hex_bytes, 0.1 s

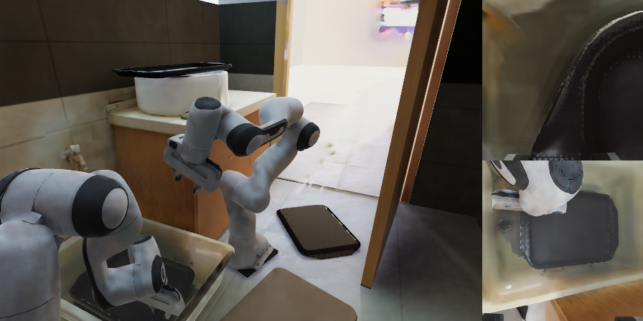R -171 406 800, -30 94 17, -81 -34 48, 66. L -261 813 669, 14 99 -7, -87 15 46, 34. Camera 864, 0 38 93, 100 0 0

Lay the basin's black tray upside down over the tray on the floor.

8008008008008008002728027E574E87D7F97FEA9F
